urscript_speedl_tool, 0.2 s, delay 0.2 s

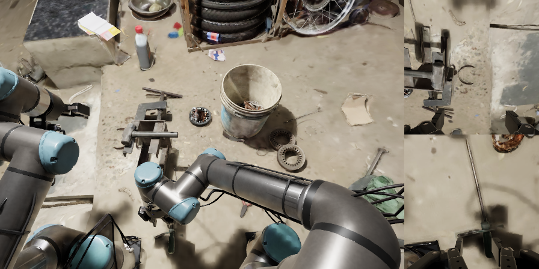R -159 903 219, -1 98 -19, 99 -1 -11, 47. L -416 593 470, -4 90 44, -100 -1 -6, 88. Camera 1004, -1 83 56, 100 2 0

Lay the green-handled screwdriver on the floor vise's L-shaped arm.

speedl(in_tool([0.001, 0.001, -0.001, 0.00, 0.00, -0.02]), a=5) # right
rq_move(120) # right
speedl(in_tool([0.000, 0.000, 0.000, 0.00, 0.00, 0.00]), a=5) # left
rq_move(0) # left
